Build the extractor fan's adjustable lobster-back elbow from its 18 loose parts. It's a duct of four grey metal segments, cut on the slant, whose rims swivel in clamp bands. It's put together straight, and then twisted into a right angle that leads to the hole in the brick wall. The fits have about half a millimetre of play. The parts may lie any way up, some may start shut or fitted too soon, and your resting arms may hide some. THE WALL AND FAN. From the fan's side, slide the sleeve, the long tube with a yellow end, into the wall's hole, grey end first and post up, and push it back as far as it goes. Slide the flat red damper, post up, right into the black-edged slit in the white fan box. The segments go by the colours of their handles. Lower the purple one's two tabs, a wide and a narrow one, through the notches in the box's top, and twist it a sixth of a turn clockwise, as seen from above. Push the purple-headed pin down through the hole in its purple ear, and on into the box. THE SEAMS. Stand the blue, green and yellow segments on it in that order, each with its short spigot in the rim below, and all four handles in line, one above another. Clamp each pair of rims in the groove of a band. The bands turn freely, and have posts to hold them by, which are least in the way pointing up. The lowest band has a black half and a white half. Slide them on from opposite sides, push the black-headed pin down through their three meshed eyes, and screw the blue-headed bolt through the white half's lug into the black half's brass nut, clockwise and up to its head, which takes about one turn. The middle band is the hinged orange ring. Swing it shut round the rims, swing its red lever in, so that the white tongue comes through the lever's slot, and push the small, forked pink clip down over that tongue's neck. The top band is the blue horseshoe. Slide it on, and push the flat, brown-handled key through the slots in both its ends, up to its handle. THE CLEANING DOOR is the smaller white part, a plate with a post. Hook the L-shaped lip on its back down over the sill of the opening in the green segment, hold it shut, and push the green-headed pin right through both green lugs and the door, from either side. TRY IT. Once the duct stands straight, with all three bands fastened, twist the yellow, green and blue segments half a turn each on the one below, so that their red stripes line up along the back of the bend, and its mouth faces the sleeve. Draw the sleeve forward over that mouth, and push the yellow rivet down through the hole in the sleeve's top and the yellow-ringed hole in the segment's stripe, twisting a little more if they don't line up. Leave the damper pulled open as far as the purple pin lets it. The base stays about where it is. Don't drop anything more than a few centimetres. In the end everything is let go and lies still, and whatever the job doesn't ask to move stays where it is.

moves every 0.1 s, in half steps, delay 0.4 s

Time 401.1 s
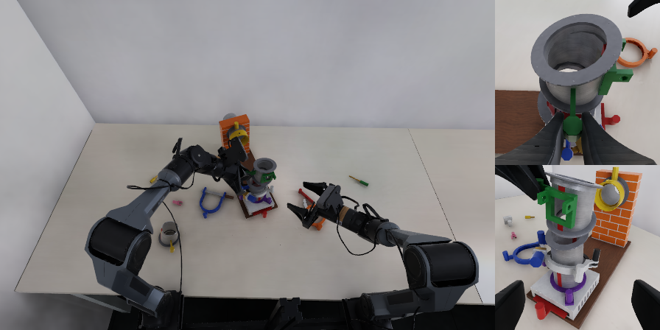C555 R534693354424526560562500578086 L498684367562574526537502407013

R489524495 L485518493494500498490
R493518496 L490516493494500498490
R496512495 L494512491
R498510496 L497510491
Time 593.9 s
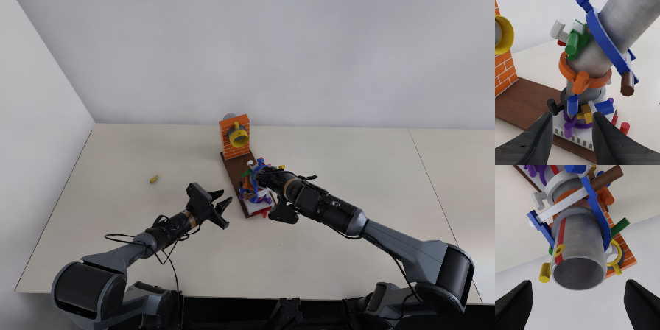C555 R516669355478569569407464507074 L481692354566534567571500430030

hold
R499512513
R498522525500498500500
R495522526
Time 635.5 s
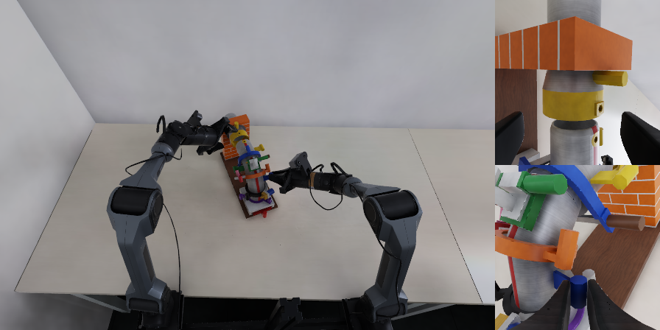C555 R518706380416539538552536578013 L482687408561562548561423522078

R498500506497498501490 L527518520504500500500
R501500506 L521512516
R500500504 L519510515
R500500504 L517510514
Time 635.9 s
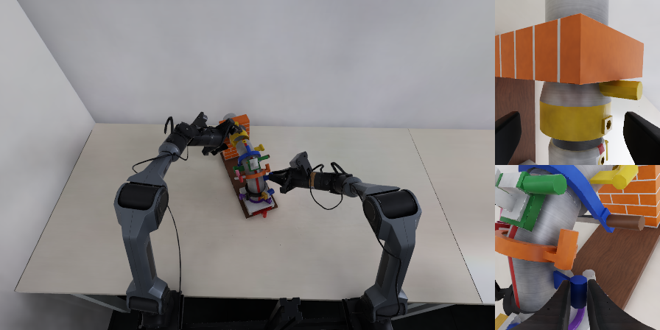C555 R517706380415538537550536578013 L486691412561563548561424522079

R501500506 L518512512
R501500506 L518512512
R501500506 L520512513500500500500
R500500504 L517508511
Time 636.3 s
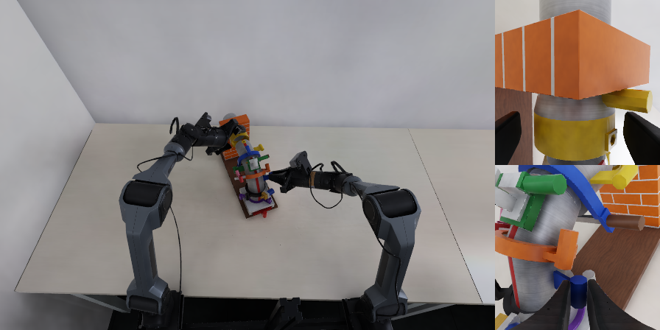C555 R517706380415538536550537579013 L489694414561562549561424521079

R500500504 L512504508
R501500506 L508502503
R501500506 L508502503
R501500506 L507502504
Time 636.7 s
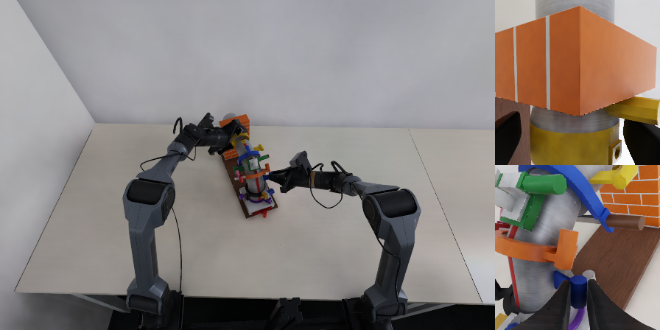C555 R517706380415538536549537579013 L490695415561562549561423521079

R500500504 L505502503
R500500504
R501500506
R501500506
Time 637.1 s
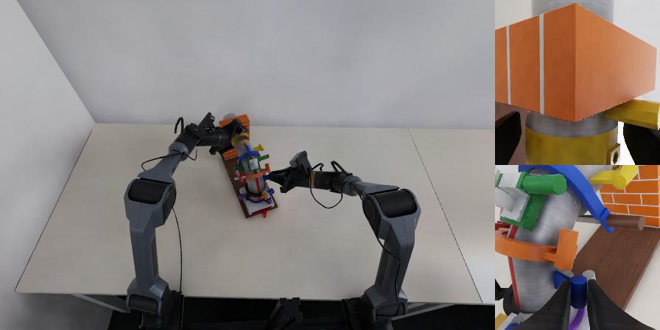C555 R517706380415538536549537579013 L491695415561562549560423521079

R501500506
R501500503
R500500504499500502490 L498502499500500500494
R501502506 L496504500500500500494
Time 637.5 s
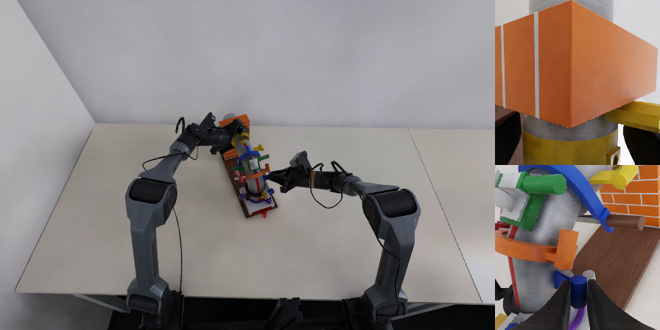C555 R517706380415538536549537579013 L491695415561562549561423521079

R501502506499498502490 L497504501
R500500507 L497504501
R500500504 L497502501500500500485
R500500504 L497502501500500500485
R500500504 L497502501500500500493
R501500506 L497500501500500500494
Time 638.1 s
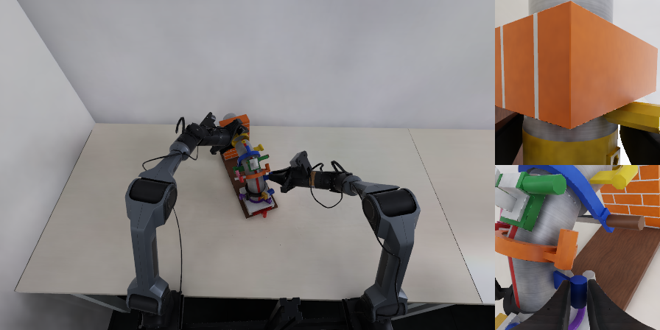C555 R517706380414537535548537579013 L491696416561562549561423521074

R501500506 L497500501500500500494
R500500504498500499514 L498500499500500500504
R500500504498500499513 L498500499
R501502506500500500509
R502506497505496496500
R501508491506494494500
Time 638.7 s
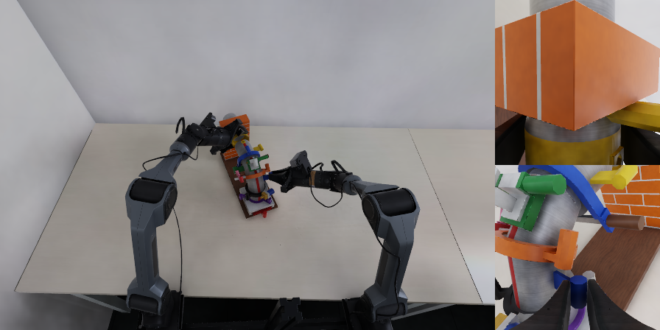C555 R517706380414537534548538579015 L491696416561562549561424521066

R501508491504494493500
R522498481504498493500
R545488472504500493500
R550462489514504493505
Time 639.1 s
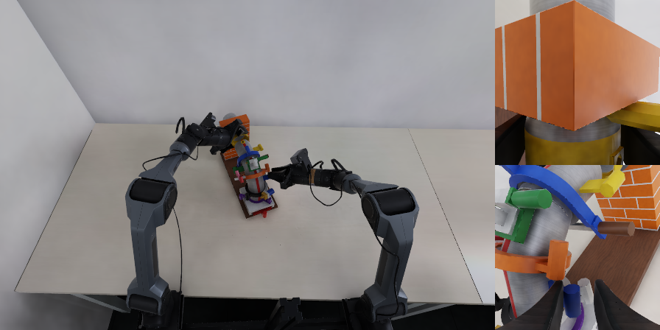C555 R517705382414536536549541577024 L491696416561562549561424521066

R546438511525504490505
R524446511523502494500
R507444522527504491500
R497436534530504491500
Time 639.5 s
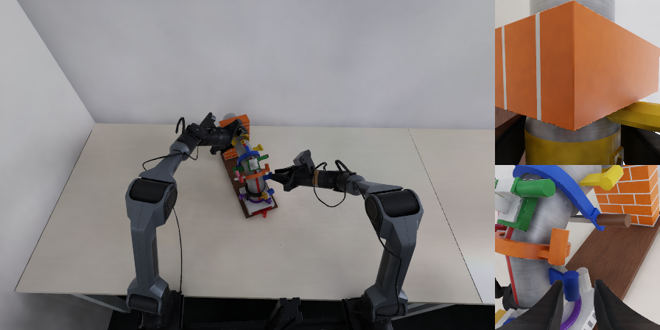C555 R523704381416538538551537578026 L491696416561562549561424521066

R495444530526504493500
R484442528524504496505
R478446524521504497505
R476446523521504497500
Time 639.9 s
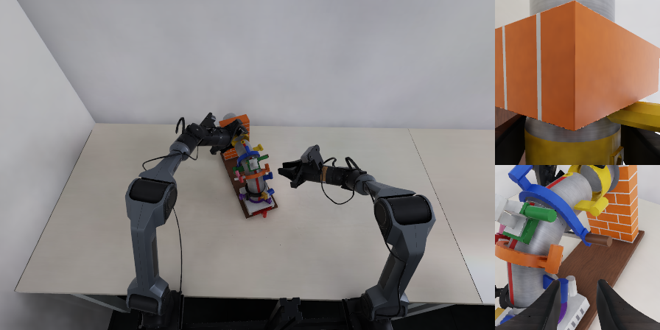C555 R527696384418537545555523580028 L491696416561562549561424521066

R478448519519504496500
R482460512514502497500
R485466509513502499500
R485468509512502500500
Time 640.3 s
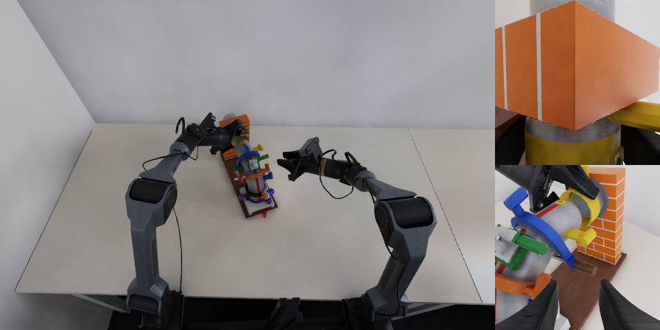C555 R525690389421534550557513581032 L491696416561562549561424521066

R483466508512502500500
R483466508512502500500
R484466506510502499500
R484466506510500499500
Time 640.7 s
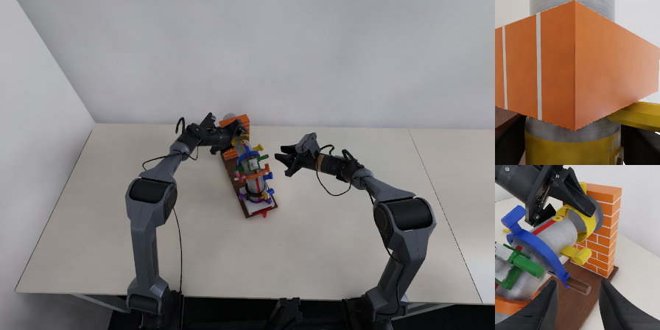C555 R523687391422533554558507581033 L491696416561562549561424521066

R487468506510500499500
R489474502507500500500
R491478499
R492480497
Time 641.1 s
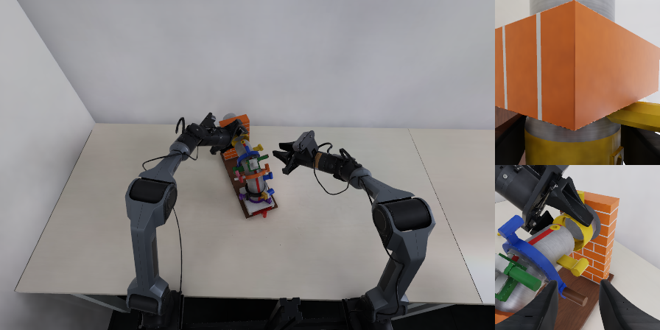C555 R522684393423531556559503580033 L491696416561562549561424521066

R492480497
R492480497
R492480497
R492482497
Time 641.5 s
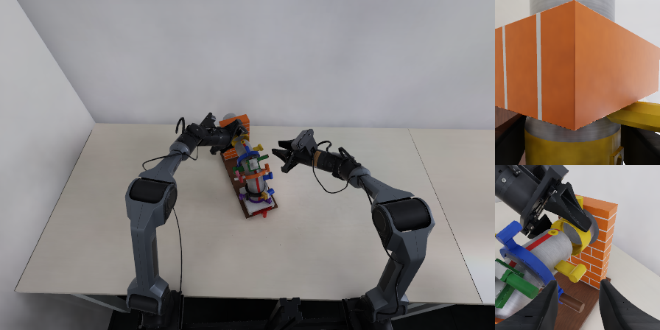C555 R521683394423531556560501580033 L491696416561562549561424521066

R496490500
R498496499
hold
hold
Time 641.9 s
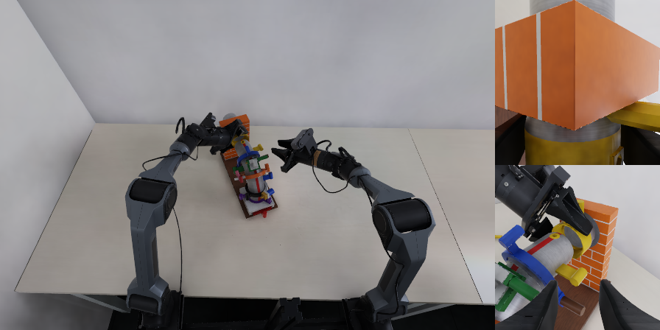C555 R520681393423530556559500581033 L491696415561562549561424521066

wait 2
L503500495
L505500489499500502500
L505500489
L506500487498500503500
L507500485498500506500
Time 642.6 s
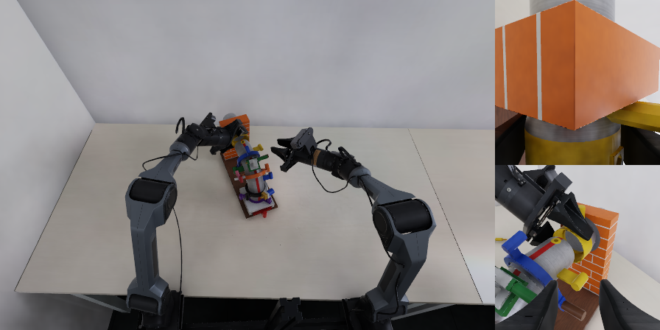C555 R520681393423529557559500581033 L491696415561562549561424521066

L507500485
L507502485
L508502481
L509500479
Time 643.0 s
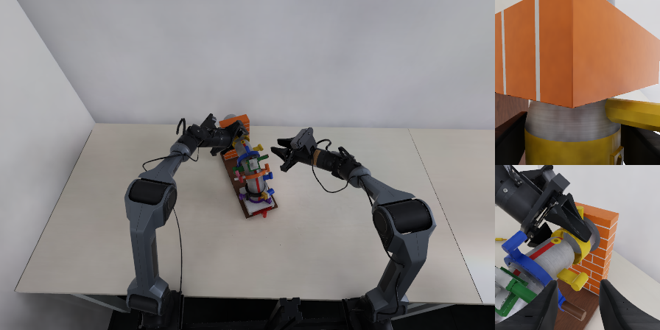C555 R520681393423529557559500581033 L492696414560563549562425521066

L510502478499506502500
L510502473497506501500
L512502470496508502500
L513500473497508501500
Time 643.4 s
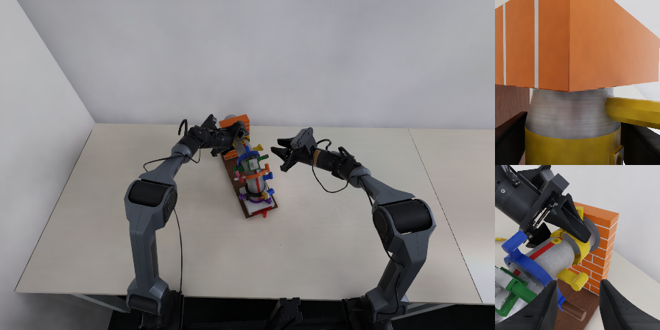C555 R520681393423529557559500581033 L492696414558563552562425522066

L512502474497506501500
L512502474499506502500
L511502476499506502500
L510502480499506502500
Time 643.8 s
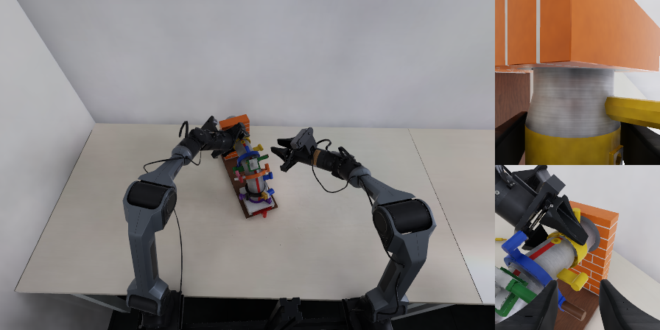C555 R520681393423529557559500581033 L493696411558563551562425523066

L510502480499506502500
L509500482499506502500
L509500482497506501500
L508500484497506501500
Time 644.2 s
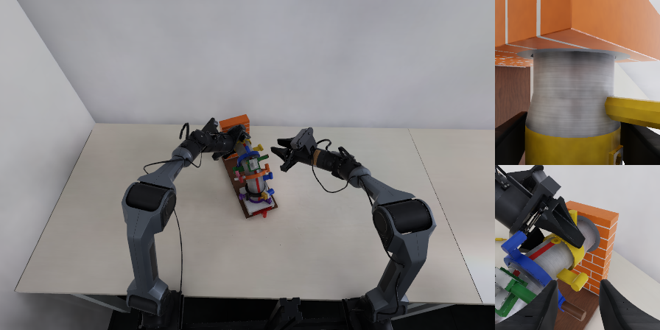C555 R520681393423529557559500581033 L493696409558563551562425523066

L507500485497506501500
L507500485497506501500
L507500485497506501500
L507500485497506501500
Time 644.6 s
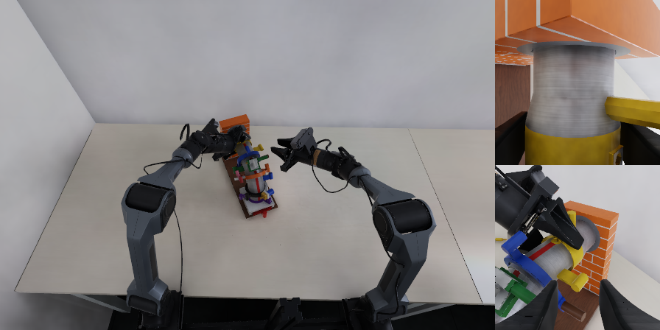C555 R520681393423530557559500581033 L494696409557564552562425523066

L507500485497506501500
L510502485496506502500
L511502483496506502500
L512502482496506502500
L513502480498506503500
L514502478497506505500
L515502477497508505500
L518504476495508504500
L520504473495508504500
L520504473495510504500
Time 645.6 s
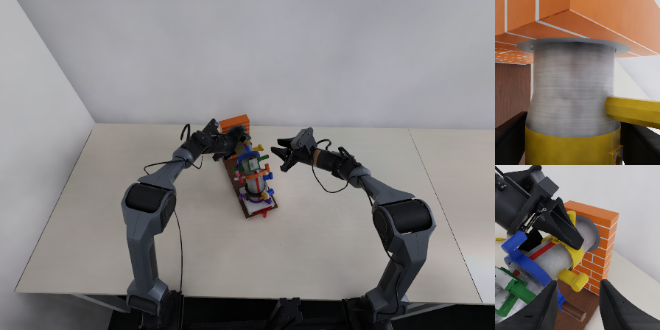C555 R520681393423530557559500581033 L494696408557564552563426523066

L519504474495510504500
L520504473496510502500
L519504474494510501500
L519504474494512501500
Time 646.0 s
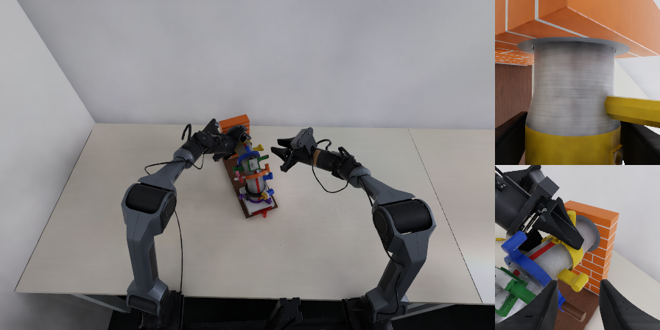C555 R520681393423530557559500581033 L494696408555564553563426524066

L520504473494512501500
L520504473494512501500
L519504474494512501500
L520506473494512501500
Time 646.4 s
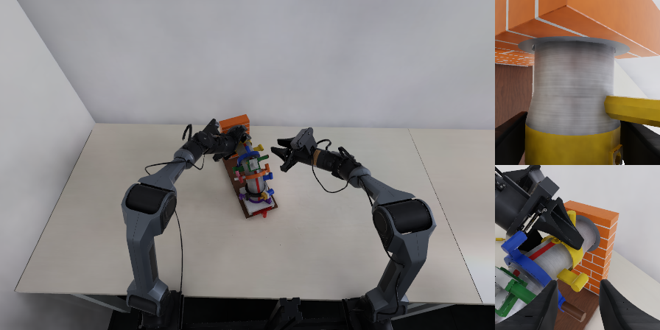C555 R520681393423530557559500581033 L494696408555565553563426524066

L523506472494512501500
L525508473494512501500
L526508471494512501500
L527510472494512501500
L530510472494512501500
L528510471494512501500
L528510471494512501500
L528510471494512501500
L528510471493512500500
L528510471493512500500
L528510471493512500500
L527510472493512500500
L527508472494512501500
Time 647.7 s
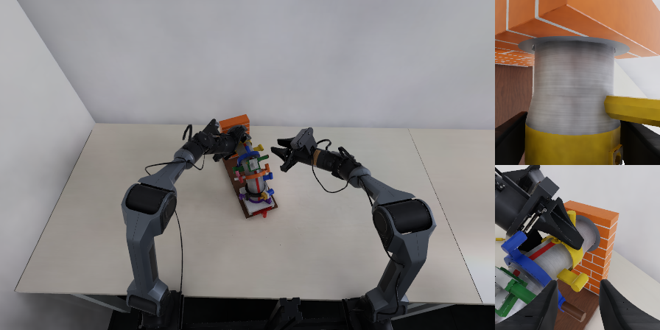C555 R520681393423530557559500581033 L494696408555564554563426524066

L524508475496512500500
L519506479497512498500
L517504480498512496500
L515502481499512494500
L511500486500512493500
L507498493501510491500
L506498494500508496500
L508500495501508498500
L508500495500508500500
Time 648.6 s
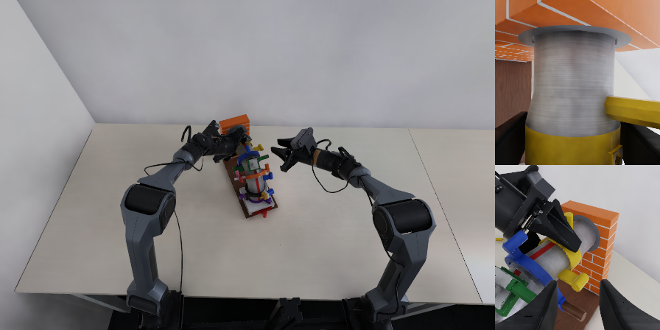C555 R520681393423530557559500581033 L494696407558563552562425523066

L508500495500508500500
L508500495500506500500
L508500495500506500500
L508500495500506500500
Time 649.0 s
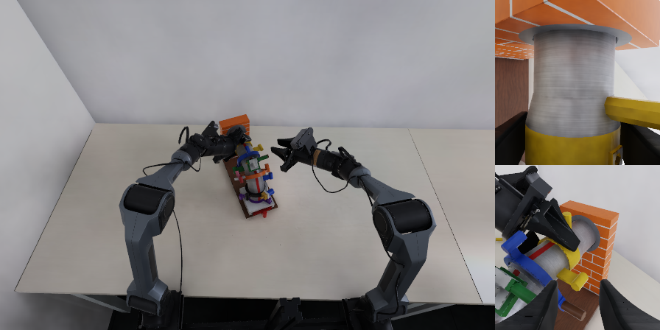C555 R520681393423530557559500581033 L494696407559562552560423522066

L508500495500506500500
L508500495
L507500497
L507500497
L507500497
L508498495
L508498495500502504500
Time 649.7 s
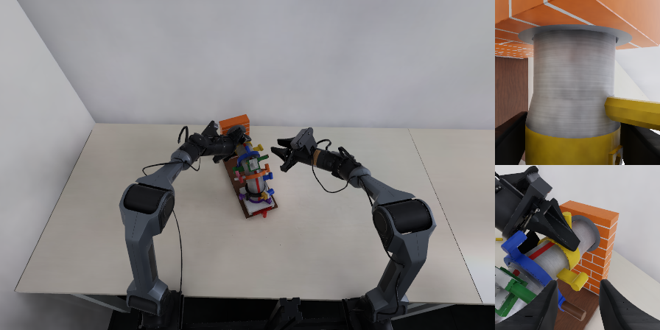C555 R520681393423530557559500581033 L494696407560562551560423522066

L508498495
L508498495498500506500
L508498495
L508498495
L508498495
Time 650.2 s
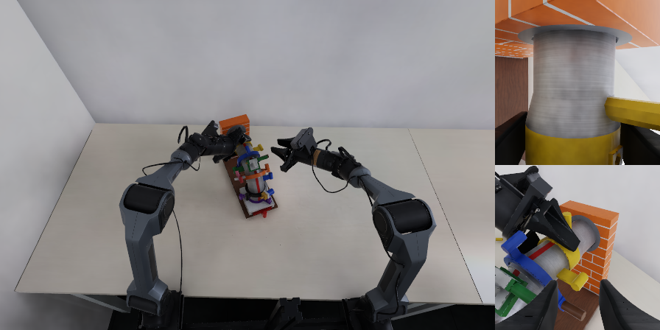C555 R520681393423530557559500581033 L494696407560562550561424522066

L508498495
L507498497
L507498497
L507498497
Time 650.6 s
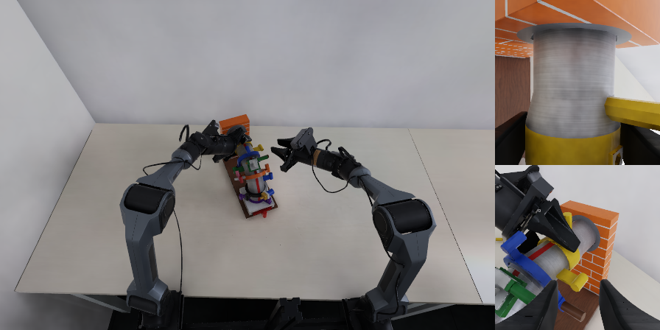C555 R520681393423530557559500581033 L494696407559564550562425522066

L505500496
L505498496
L503498499
L500500500
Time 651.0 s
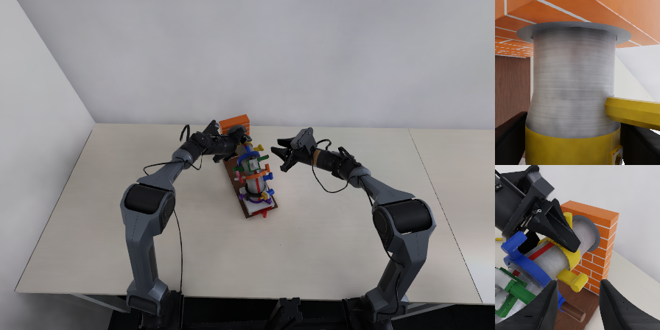C555 R520681393423530557559500581033 L494696407558564550562425523066

L500500500500500500514
L500500500500500500514
L494498506500496500508
L473496523501488498500
L469496525501486498500
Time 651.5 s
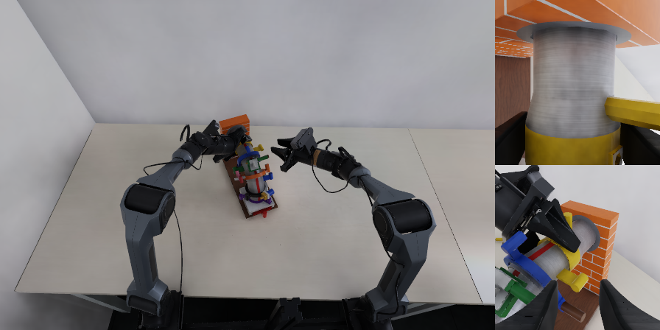C555 R520681393423530557559500581033 L497696404560564547564426521074

L473496523503488499500
L455476504501488498500
L436456485503488499500
L416456479493482496500
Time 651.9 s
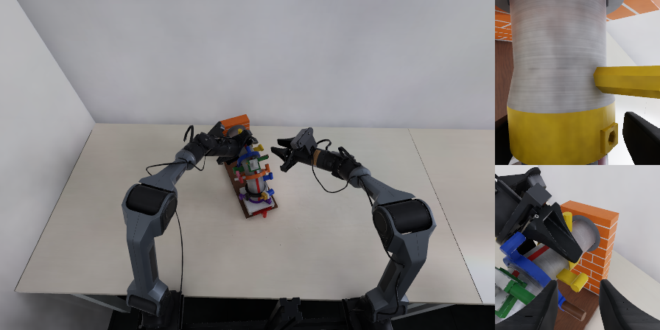C555 R520681393423530557559500581033 L498696403561565546564426520079

L410466480484478495500
L432486487483482494500
L438510496477478492495
L438526503472472491495
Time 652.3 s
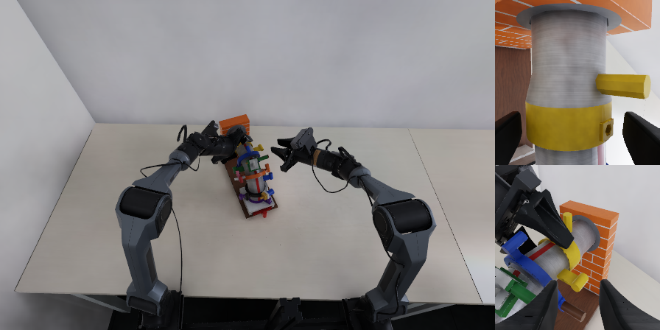C555 R520681393423530557559500581033 L490690402558564550563425522079

L432534509467464488493
L427538513465460487500
L425540513465460487495
L425540513467462488500
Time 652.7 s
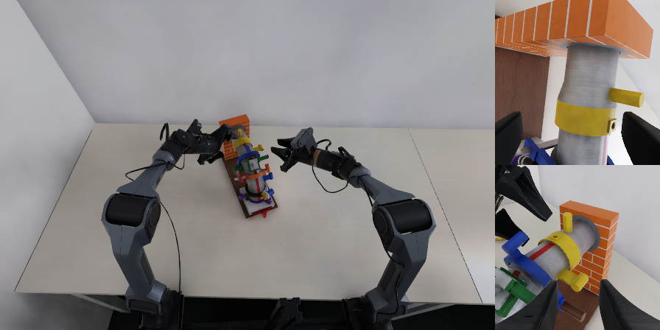C555 R520681393423530557559500581033 L480689401555567549557427537074

L426536511469460489494
L427534510470460488500
L426534507470460488495
L426534504472458489500
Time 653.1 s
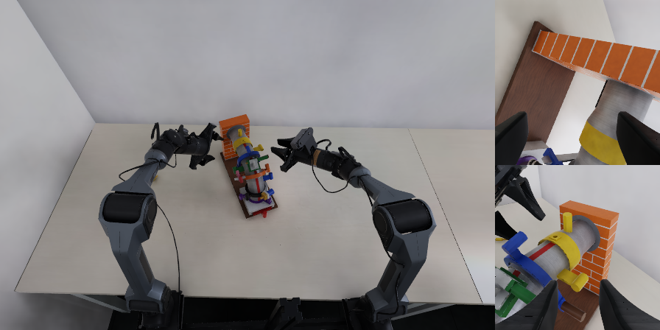C555 R520681393423530557559500581033 L468695402549574547542433561067

L425534502472458489495
L425534502472458489500
L425532499472458489494
L426532497470456490500
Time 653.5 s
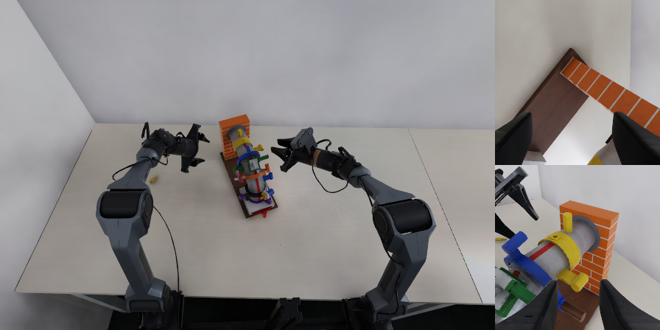C555 R520681393423530557559500581033 L456700403543579545523443579060

L426532493472456491495
L424532492473456490500
L424532489475456491495
L425532487475456491500
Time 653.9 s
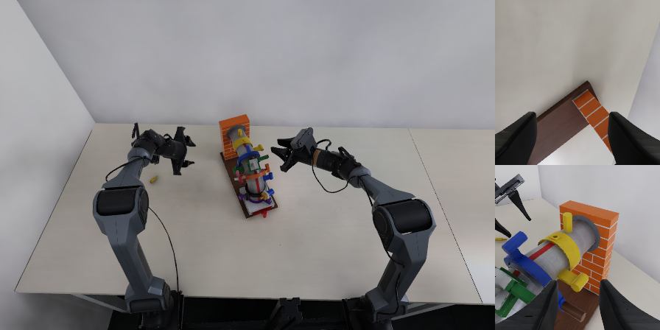C555 R520681393423530557559500581033 L445705403537583541501455589053

L426532485475454491495
L427532484475454491500
L427530481475454491495
L428530479475454491500
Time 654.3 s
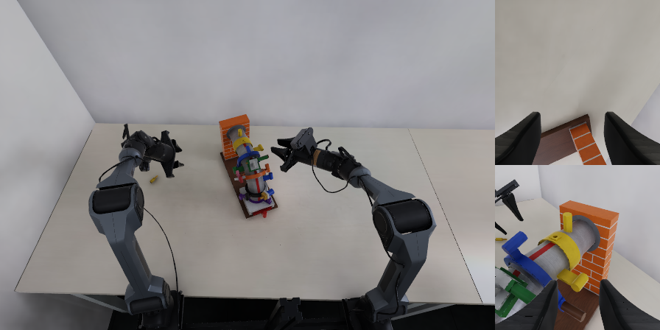C555 R520681393423530557559500581033 L433709401530587538478468592047

L427530477476454494495
L430530476476454494500
L452522483484468495500
L457518482486470496500
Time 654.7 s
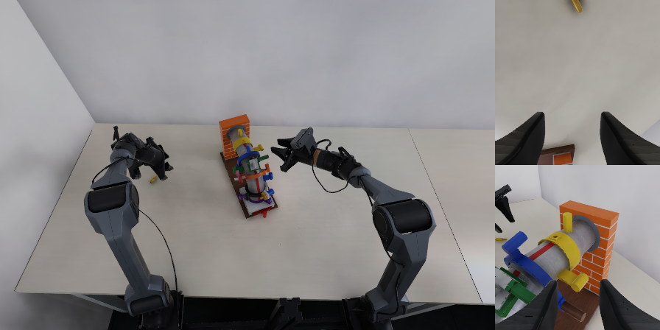C555 R520681393423530557559500581033 L421713398525591533455481587041

L459518483486472496500
L460520481486470496500
L468516484489478495500
L473514487491480496493
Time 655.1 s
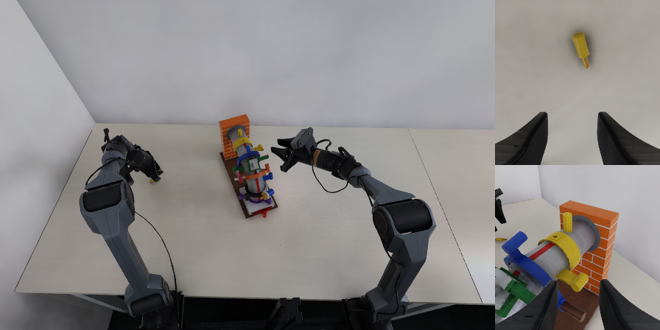C555 R520681393423530557559500581033 L412717395520594528437491577038

L475512486492484497493
L476512489492484497500
L478512490492484497500
L479512489492484497500
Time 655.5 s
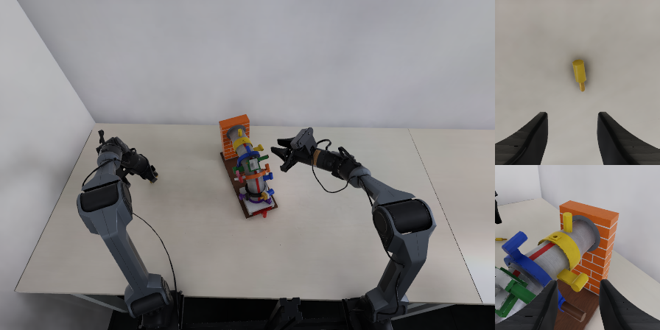C555 R520681393423530557559500581033 L408718393519595526429495570034

L480512490492486497500
L480512490492486497500
L485510490494490498500
L490508493496492500500
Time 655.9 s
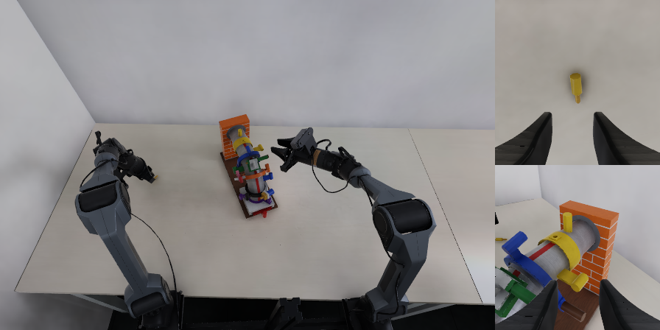C555 R520681393423530557559500581033 L405719391517596524424497565031

L493506496497494498500
L495506497
L495506497
L495506497
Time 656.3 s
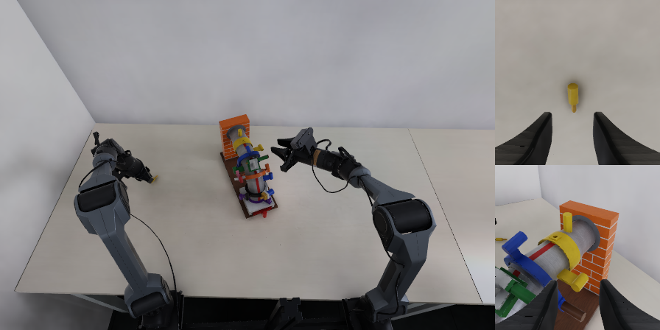C555 R520681393423530557559500581033 L403720390516596523422499562031

L497506498
hold
hold
hold
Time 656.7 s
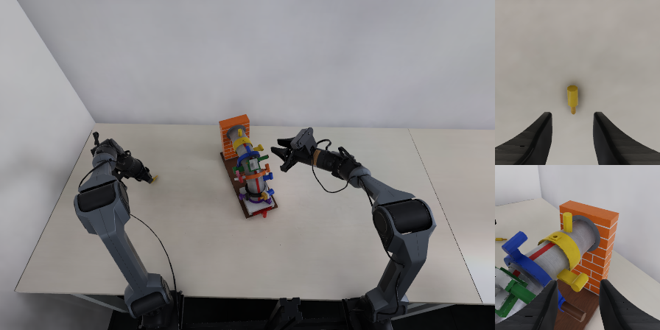C555 R520681393423530557559500581033 L402720390516596522421499561031

hold
L506518506
L510532511
L511536512
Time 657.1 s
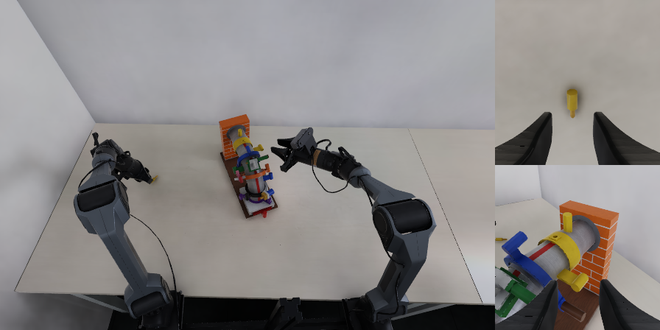C555 R520681393423530557559500581033 L402721390517596522420500560031

L510534514502498501495
L513530513503500499495
L514528511
L513522506
L513520506
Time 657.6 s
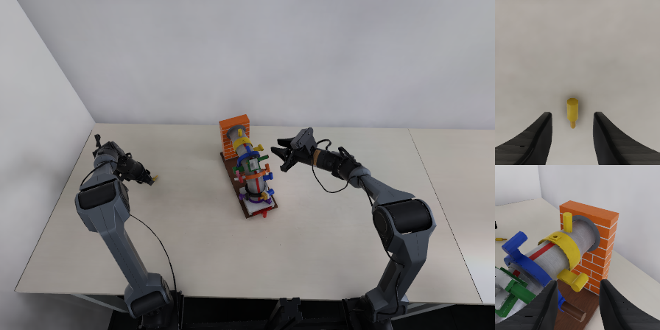C555 R520681393423530557559500581033 L402725390517596520420501560029

L512520508
L512522508
L512522508
L511518505
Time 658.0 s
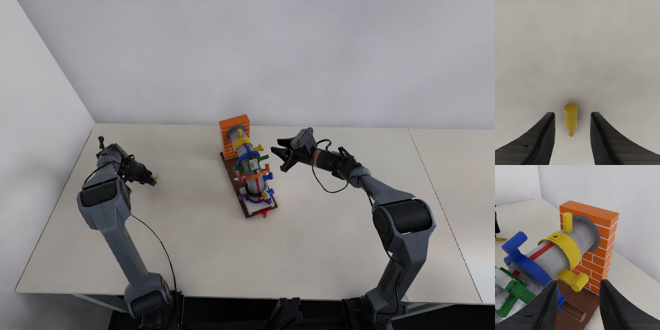C555 R520681393423530557559500581033 L403729391517596521419502559027

L509512504
L509508504
L509506504
L509504504
